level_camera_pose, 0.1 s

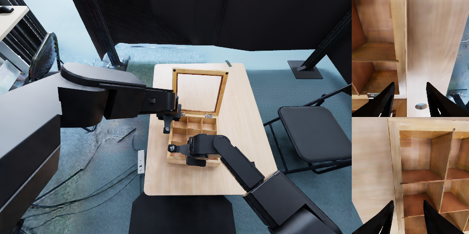R 65 639 186, -8 99 13, 9 -12 99, 44. L -35 645 364, -1 99 10, -100 -2 8, 45. Base. Camera 735, -1 87 50, 100 1 0
R516660297492599513509488599044 L491661341499599510400498508045 B500500500

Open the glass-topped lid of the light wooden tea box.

R518656298490596525509476597046 L491658340499600510400499508046
